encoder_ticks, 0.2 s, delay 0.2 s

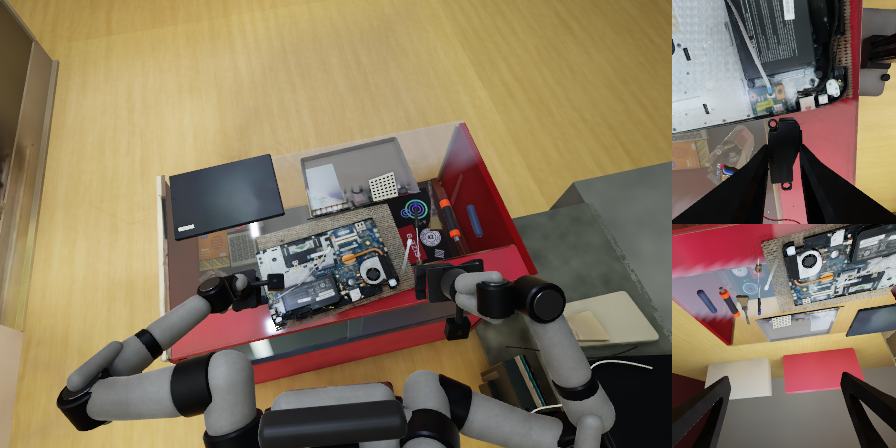R joints 51 84 117 -134 27 -67 -91, 282 -229 361, 58 8 -81, -6 100 5, 89. L joints -26 75 -47 -134 -3 41 -56, 342 203 67, 0 -21 -98, -100 -8 1, 25. Camera -15 -18 1162, 47 -1 -88, -5 -100 -2
2631,3005,3381,520,2354,1288,1017,89,1750,2904,1508,522,2013,2519,1415,25

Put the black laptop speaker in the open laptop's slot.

2631,3005,3381,520,2354,1288,1017,89,1690,2760,1420,526,1985,2663,1431,19
